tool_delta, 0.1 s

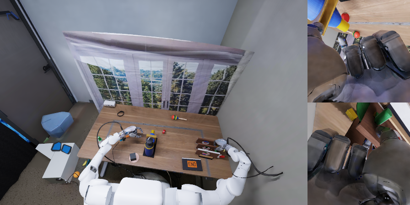R 631 1183 557, 0 100 1, -20 1 -98, 10, tips -40 -159 223, -38 -176 223, -17 -148 123, 4 -150 118, 19 -160 112. L -82 1132 655, 75 64 -15, 19 1 98, 34, tips -70 138 224, -69 182 224, -34 144 124, -13 145 122, 3 152 113. Camera 1280, 3 72 69, 100 -4 0

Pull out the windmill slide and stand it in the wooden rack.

R500500500501500500510t500500500i500500500l500500500 L500500500500500500503t500500500i500499500
